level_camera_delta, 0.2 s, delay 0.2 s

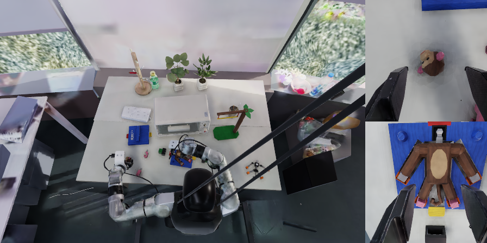R -5 1067 368, -17 99 1, 19 2 98, 45. L -323 1076 328, 0 78 62, 100 -1 1, 57. Camera 1137, -1 88 47, 100 1 0

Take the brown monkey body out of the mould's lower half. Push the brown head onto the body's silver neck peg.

R493540504501500501500 L496540518501501501501
